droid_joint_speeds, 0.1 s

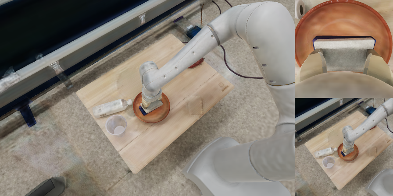R joints 15 51 49 87 -40 63 -99, 529 142 57, 1 0 -100, -13 -99 0, 87. Camera 241 413 900, 35 -29 -89, -64 -77 0

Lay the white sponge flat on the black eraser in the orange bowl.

[-0.01, -0.01, 0.01, 0.02, 0.00, -0.02, 0.01, 0.09]
